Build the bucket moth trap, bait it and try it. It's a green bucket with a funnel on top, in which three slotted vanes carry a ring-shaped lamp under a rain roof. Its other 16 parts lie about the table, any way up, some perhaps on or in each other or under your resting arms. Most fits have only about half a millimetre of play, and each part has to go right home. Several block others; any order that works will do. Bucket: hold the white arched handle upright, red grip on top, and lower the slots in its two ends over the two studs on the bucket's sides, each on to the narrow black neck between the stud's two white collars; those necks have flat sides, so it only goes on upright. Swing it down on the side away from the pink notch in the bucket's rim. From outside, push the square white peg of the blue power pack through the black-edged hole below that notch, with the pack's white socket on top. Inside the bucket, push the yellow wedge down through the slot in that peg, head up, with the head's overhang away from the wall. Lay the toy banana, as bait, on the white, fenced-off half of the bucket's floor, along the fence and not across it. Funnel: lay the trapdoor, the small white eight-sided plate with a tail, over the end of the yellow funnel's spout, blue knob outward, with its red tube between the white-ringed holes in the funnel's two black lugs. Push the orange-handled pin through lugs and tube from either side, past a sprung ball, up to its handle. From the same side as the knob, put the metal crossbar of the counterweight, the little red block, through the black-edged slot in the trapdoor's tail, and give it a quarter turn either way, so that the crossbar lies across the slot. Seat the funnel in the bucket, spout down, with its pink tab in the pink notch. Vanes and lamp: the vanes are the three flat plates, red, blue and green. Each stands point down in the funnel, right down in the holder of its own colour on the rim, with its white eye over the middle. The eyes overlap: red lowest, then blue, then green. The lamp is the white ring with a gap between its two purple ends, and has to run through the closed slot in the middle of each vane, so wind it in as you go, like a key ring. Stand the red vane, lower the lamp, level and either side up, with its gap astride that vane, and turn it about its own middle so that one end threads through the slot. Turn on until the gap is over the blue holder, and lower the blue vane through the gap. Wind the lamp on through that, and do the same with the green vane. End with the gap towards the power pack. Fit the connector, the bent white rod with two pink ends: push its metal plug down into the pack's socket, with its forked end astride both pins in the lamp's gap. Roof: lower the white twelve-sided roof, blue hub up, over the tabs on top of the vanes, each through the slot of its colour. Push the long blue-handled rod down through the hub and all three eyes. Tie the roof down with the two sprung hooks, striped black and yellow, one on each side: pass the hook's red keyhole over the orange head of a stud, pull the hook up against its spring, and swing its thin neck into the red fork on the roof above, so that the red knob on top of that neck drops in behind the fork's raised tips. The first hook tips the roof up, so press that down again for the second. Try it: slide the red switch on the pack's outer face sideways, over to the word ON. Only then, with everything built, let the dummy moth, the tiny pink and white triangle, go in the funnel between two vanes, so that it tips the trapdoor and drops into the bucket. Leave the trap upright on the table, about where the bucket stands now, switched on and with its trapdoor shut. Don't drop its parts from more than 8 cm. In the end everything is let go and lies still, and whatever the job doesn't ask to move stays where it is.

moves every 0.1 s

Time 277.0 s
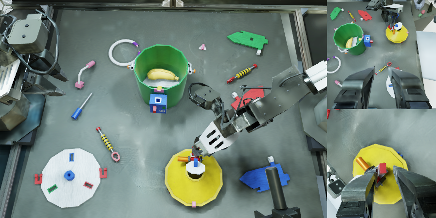C564 R519686310449586496567542561024 L449630325563577497504501600025

R495496498497501501500
R495496498
R495497499
R497497499
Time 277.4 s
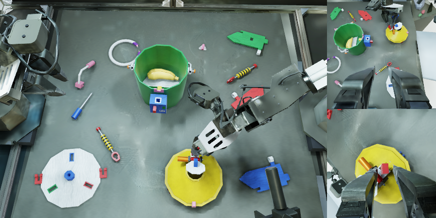C564 R518685310449586495567544559024 L449630325563577497504501600025

R497498500
R498499500
hold
hold
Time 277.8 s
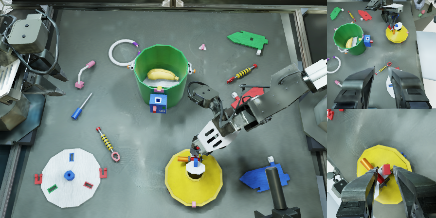C564 R518685310448585494567545559024 L449630325563577497504501600025

hold
hold
R500501500500500500477
R501501500500500500477
R501501500500500500489
